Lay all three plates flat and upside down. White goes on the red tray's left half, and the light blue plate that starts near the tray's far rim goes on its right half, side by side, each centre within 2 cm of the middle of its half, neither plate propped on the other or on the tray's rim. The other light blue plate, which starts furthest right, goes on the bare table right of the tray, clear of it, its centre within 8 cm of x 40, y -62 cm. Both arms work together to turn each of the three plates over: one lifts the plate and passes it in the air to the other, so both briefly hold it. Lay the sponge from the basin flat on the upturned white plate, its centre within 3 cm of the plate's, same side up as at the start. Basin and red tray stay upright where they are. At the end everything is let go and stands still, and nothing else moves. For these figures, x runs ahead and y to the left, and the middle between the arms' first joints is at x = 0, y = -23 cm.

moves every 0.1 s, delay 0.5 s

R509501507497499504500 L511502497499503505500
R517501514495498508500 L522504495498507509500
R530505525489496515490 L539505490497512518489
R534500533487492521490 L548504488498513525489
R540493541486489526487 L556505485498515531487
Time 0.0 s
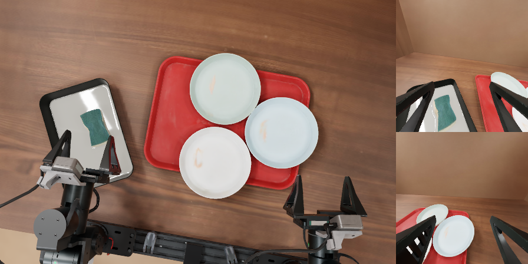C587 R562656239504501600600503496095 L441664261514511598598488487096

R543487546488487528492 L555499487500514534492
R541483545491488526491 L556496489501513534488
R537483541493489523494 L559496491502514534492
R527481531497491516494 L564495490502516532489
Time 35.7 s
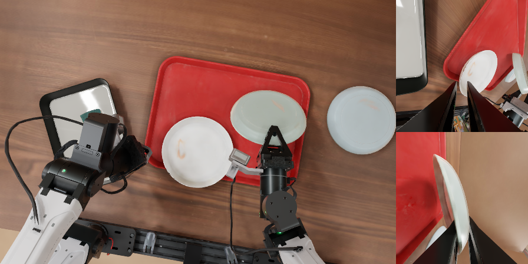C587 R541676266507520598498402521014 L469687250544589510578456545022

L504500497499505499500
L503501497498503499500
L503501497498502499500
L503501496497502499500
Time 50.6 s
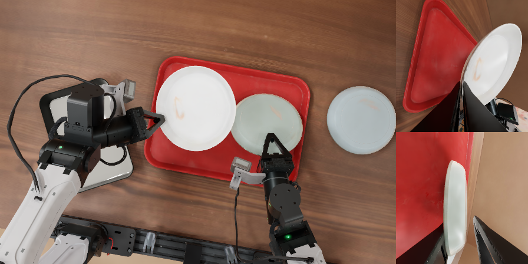C587 R541688259498546589499411546039 L480676270575560527560421511005

R496503488495500503505 L525520501491490484500
R495499489497499503500 L523519504492489485500
R496500487496499502500 L518520505491490488500
R496502485495499502500 L513520505491490490500
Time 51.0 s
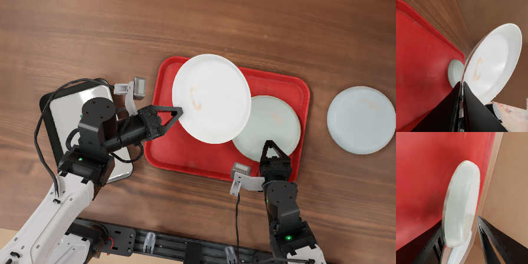C587 R542696254498559581498419559051 L491670274585537538539408501005

R495502489497499502500 L506518503491492494500
R494502494 L501518501491493498500
R495495491 L498515499493495500500
R496486487 L498513498495496500500
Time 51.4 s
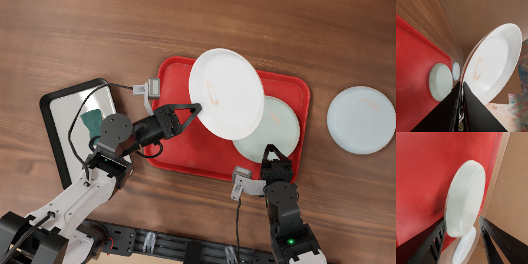C587 R543697250499565576499424565057 L502669276589514543517402497005

R494467489500500504500 L498513497495497501500
R492454493503502508500 L499513497495497501500
R487452500503511524505 L499512497496498501500
R483456506502519538505 L499509498497498501500
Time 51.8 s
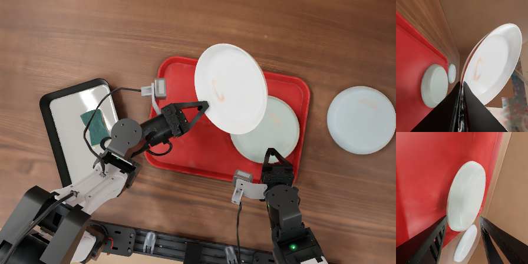C587 R543696248499566575500425566057 L504670277588511546512401502005

R480465509500525550500 L499504499
R479471509498528557500
R480473509497530561500
R480471511497531563500
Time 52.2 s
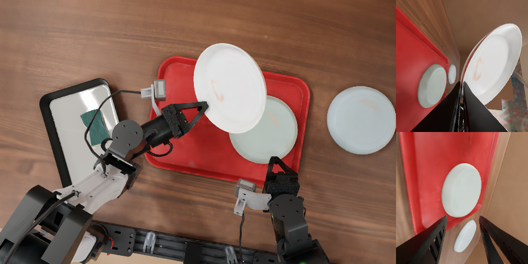C587 R542684244497566575506425566059 L504672277587513548512401505005

R481469512497531564505
R481470511496531564505
R482470511496530564500
R481470511496530563500
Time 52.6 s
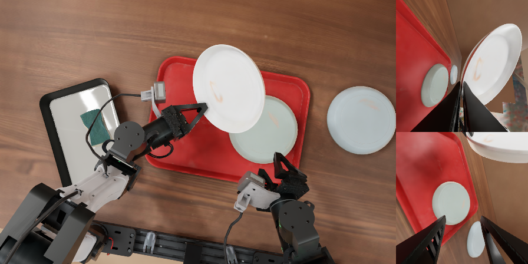C587 R537673247487560579550435558061 L504674277586515549513401507005

R485474510496529558500
R489479510495528552500
R494486508495523541500
R497490508496519532500
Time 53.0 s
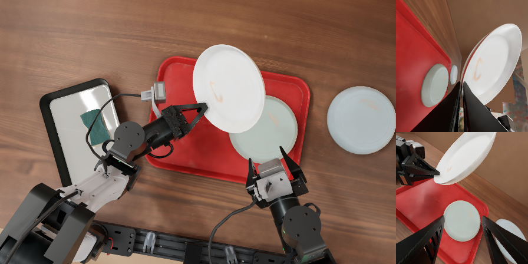C587 R532661252479545586594487530066 L504674277586515549513401507005

R499495505497513520500
R499498504498508512500
R499500503499504506500
R497501502499502503500
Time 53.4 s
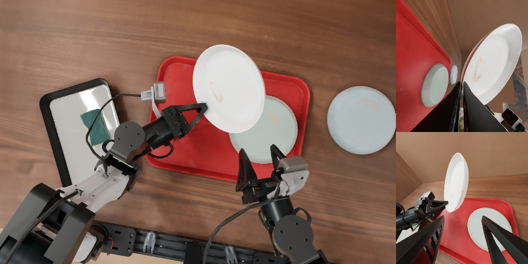C587 R528654254479536591594533509066 L504674277586515549513401507005

R497501502
R497501502
R498501501
hold
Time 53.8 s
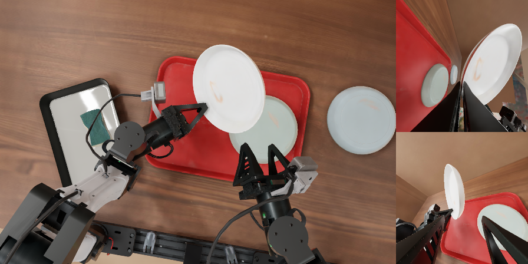C587 R528652255483534593585552496066 L504674277586515549513401507005

hold
hold
hold
hold
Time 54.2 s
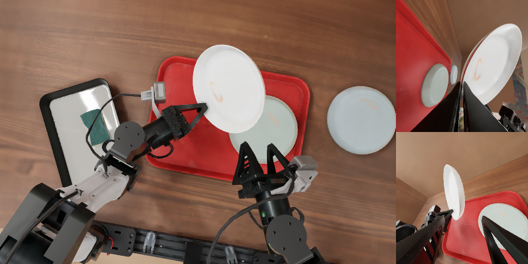C587 R528652256484534593585553495066 L504674277586515549513401507005

hold
hold
hold
hold
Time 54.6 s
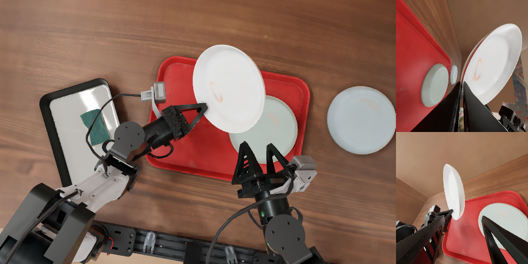C587 R528652256484534593585553495066 L504674277586515549513401507005

R498502509
R496504517
R496508525500500499495
R496511528499499499495
R498512529499499498487
R498511527499498498489
R498510522499498499486
R498509519499498499491
R500507511499498499495
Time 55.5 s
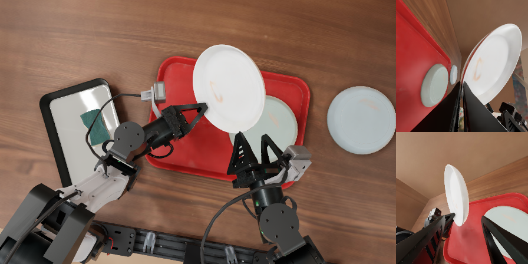C587 R525652262484532593584554496063 L504674277586514549513401507005

R502504505
R503502502499499499493
R504501502499499499494
R504502502499500499488
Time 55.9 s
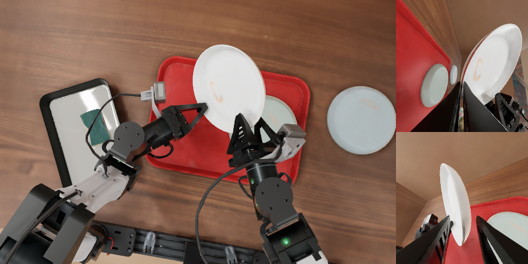C587 R524656271484532593584554495043 L504673277586514549513401507005

R504503501499500498491
R503504500499499498495
R502504500
R501503500
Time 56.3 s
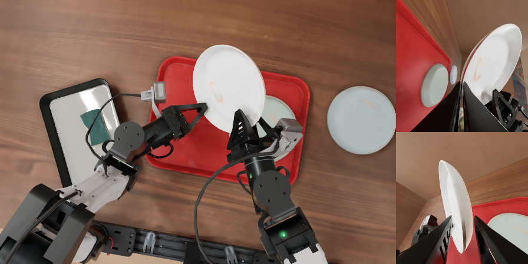C587 R523656273484532593584554496036 L504673277586514549513401507005

R500503499
R500502500499500500492
R501502500500501500492
hold
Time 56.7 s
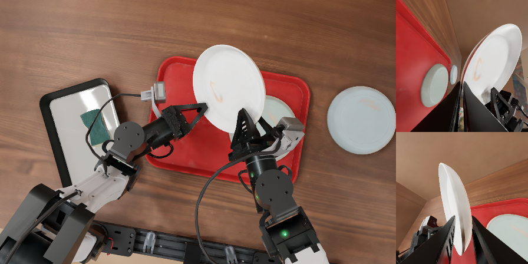C587 R524656273484532593584554496027 L504673277586514549513401507005

hold
hold
hold
R500500500500500501492
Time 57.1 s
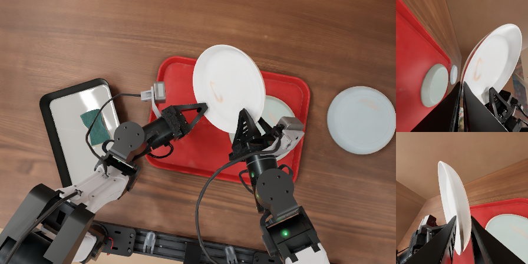C587 R524656273483533593585553496022 L504673277586514549513401507005

R500501499500500500492
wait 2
R498500499
hold
R499500499500499501486
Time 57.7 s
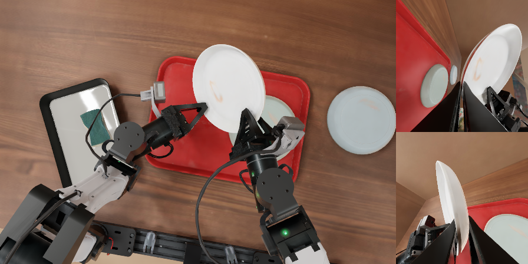C587 R525657273484534593585553495014 L504673277586514549513401506005

R500500499500500501486
R499500499500500501487
R499500499500500501487
R500500500500500501487
hold
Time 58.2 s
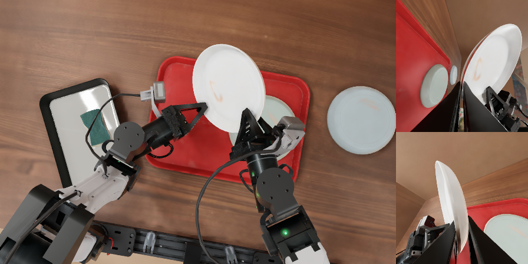C587 R525657273485534593585552495014 L504673277586514549513401506005

hold
hold
hold
L500501500500501500535
L500501500500501500535
L500501500500500500520
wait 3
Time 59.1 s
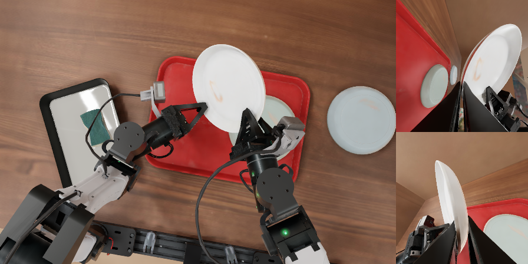C587 R525657273484533593585553495014 L504673277586514549513401506012

L490500495
L480499490
R497501500502498491490 L464496480499501502500
R494502499504496483490 L451487477500501503500
R489503500508494470490 L446487479497503513507
R484505500510491459490 L447490483495506522507
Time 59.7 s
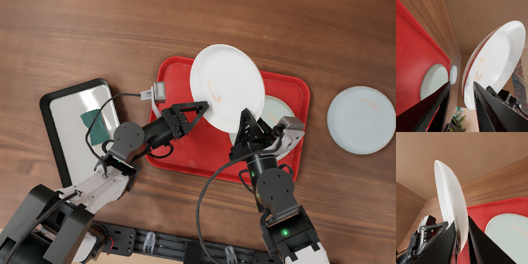C587 R524657273483533593584554496013 L504673277586514549513401506039

R482509500512490447490 L452482492499509526509
R482509500515489440490 L457471505506511528506
R482508500517489435490 L458475510507512530510
R483510499516489432490 L455483512505512533507
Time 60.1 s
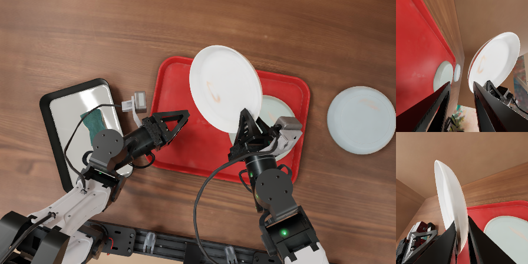C587 R523656273483532593588547500013 L490676271584524549518403517041

R483513499516489430490 L450490514503511535509
R482515499517489430490 L446497514499510538506
R480520499517489430490 L443500512497509539509
R478527498516489430490 L441502511494508540507
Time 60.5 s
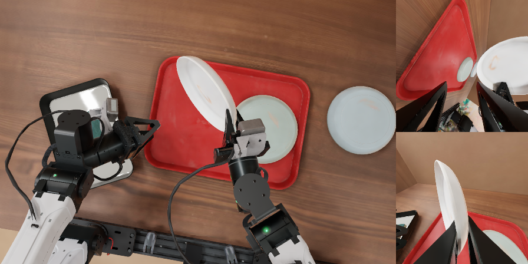C587 R513656273483524596598494519013 L471677264573561532548422539055

R479530498514490435490 L439504509492507540509
R481531498512491441490 L437505507490506541506
R486526498510493453490 L443517506491505536507
R489522498508495463490 L450527505493504531500
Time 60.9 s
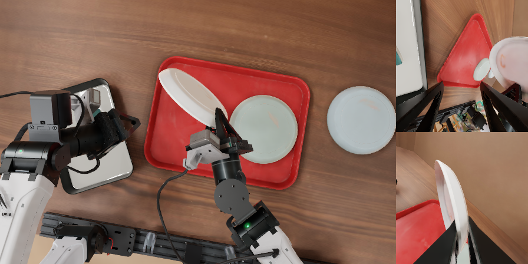C587 R506658273483517597576439524013 L459675264554581520572442539065

R494514498505497476490 L465529502495502521500
R498509498502499486490 L476528500497501514500
R500504499501500493490 L485518496497500508500
R500503499500501496490 L489510495497500505500
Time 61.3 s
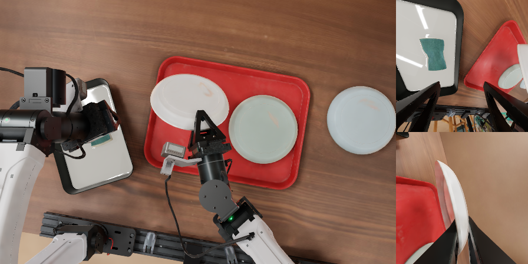C587 R498666273479514597524405519013 L444677266523597507590477537076

R500503499 L491504497498500504500
R500503499 L492503498499500503500
R500503499 L493503498499500503500
R500503500 L493503497498500503500
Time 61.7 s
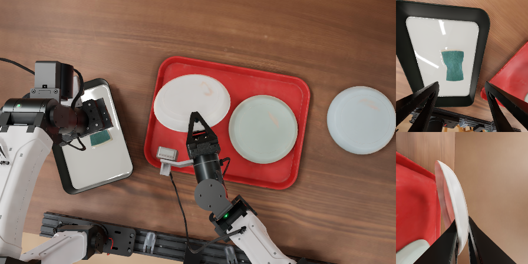C587 R496670273478514597500401515013 L436685268504600503594495534079

R500503500 L494503497
R500502500 L496502498
L498501498
hold
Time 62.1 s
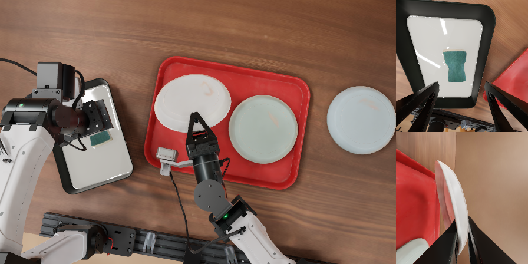C587 R496670273479514597498401514013 L435686267503600502594497534079

hold
hold
R498504501500499501505 L499508500500499500500
R497509501499498501500 L498515501
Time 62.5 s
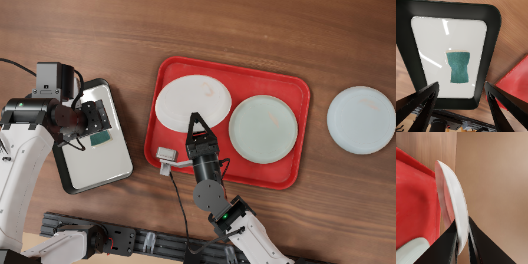C587 R496671273479515597498401515013 L434687267500600501594499534079

R496513501498498501500 L497521501500498500495
R496512502498497501500 L497521502500498500495
R495510502498497502500 L498520502500498500492
R495509502498496503500 L499519502500499500494
R497509498495499503514 L500517502500499500495
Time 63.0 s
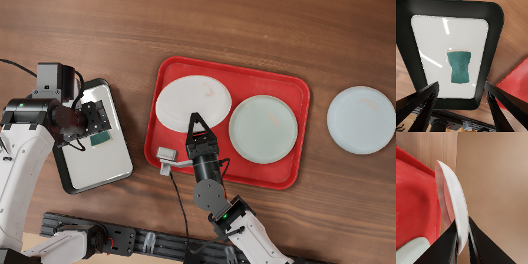C587 R496672273480515597497401515013 L433688267500600501594500534079

R499511494491502501508 L500516501
R501514491488503500509 L500515502
R499506490489502503500 L500515502
R499498492491502506511 L500509502
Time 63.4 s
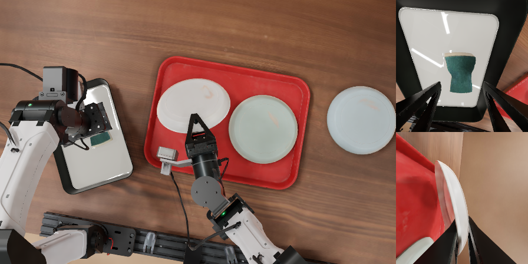C587 R496677273479519596494402518013 L432696267500600500594500535071

R498496494491502507508 L500504501
R496498494491502507512 L500500503
R493498495490501507508 L500500503
R490498496490500507511 L500500503
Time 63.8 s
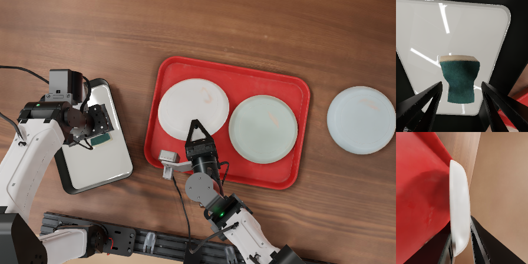C587 R497689268482538591486408536026 L432702267500600500593500536068

R489497498490500507508 L500499503
R489494496492500508509 L500499502501499500495
R490491494493500508506 L500499502501499500495
R491487493495500508506 L500499501501499500490
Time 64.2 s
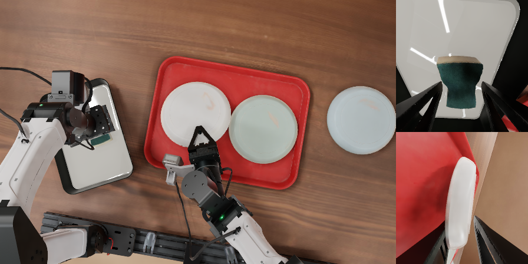C587 R499695264486550585485414549040 L432704267500600499593500536068

R491484492497499508500 L500499501501499500490
R491485491498499507500 L500499500501499500490
R492486489498499507500 L500499500500500499490
R494487493499500506500 L501499500500500499490
